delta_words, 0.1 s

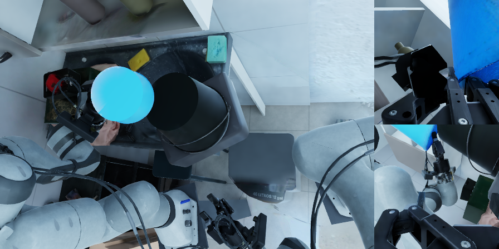R -316 792 -18, -51 -51 69, -4 81 58, 85. L -479 507 311, 81 -51 27, 58 65 -50, 10. Camera 950, -42 87 27, 90 43 0

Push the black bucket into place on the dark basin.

R right 0 close 1 L down 17 away 12 tipnear 4 ccw 3 tipright 7 close 10
